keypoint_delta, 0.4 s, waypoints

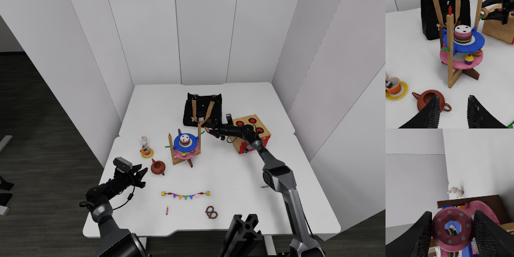R 72 769 720, -85 30 44, 29 95 -10, 41. L -228 707 432, 46 44 77, 86 1 -51, 27. Camera 961, -1 73 68, 100 2 0

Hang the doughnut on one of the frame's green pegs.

R490505492503509500497490503 L500500500504500498496500502
